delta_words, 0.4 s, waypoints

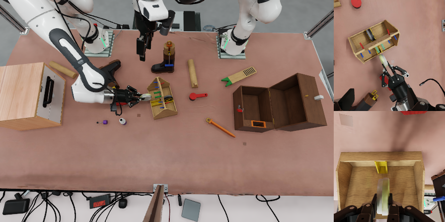R -149 806 365, 81 56 20, -22 -2 97, 21. L -92 519 436, -13 96 -26, -21 -28 -94, 87. Camera 936, 0 95 32, 100 0 0

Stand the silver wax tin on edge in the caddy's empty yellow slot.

R right 40 down 19 near 2 tipnear 2 ccw 1 tipleft 1 close 21 L right 0 close 1
